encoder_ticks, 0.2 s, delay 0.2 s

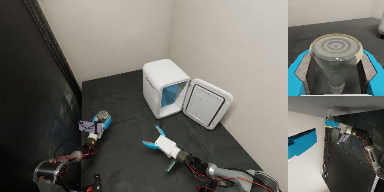R joints 31 71 -17 6 -31 -53, 292 -56 181, 68 71 -17, -73 68 -11, 113. L joints 63 92 -28 0 -50 136, 491 291 114, 98 -14 -17, -14 -99 0, 83. Camera -107 -17 934, 71 -1 -71, -3 -100 -1
2403,2860,1853,2119,1692,1450,113,2769,3097,1733,2052,1483,3594,83

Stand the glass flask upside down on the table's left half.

2403,2860,1853,2119,1692,1450,114,2763,3125,1742,2039,1446,3600,76
